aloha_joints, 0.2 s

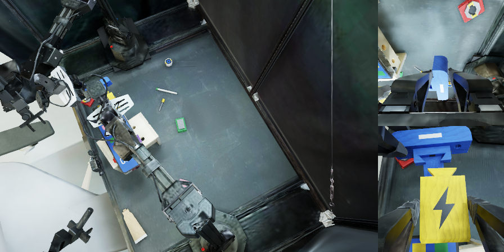R joints 16 22 -18 -15 39 19, -145 140 222, -5 74 -67, 100 9 2, 50. L joints -49 7 -1 11 103 35, -204 227 203, 37 6 -93, -10 99 2, 24. Camera -40 -298 1037, 13 27 -95, 90 -44 0
[-0.855, 0.115, -0.009, 0.196, 1.790, 0.616, 0.41, 0.276, 0.384, -0.309, -0.265, 0.674, 0.328, 0.84]

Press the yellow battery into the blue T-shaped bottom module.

[-0.860, 0.108, -0.019, 0.193, 1.787, 0.608, 0.00, 0.288, 0.396, -0.342, -0.259, 0.653, 0.327, 0.11]
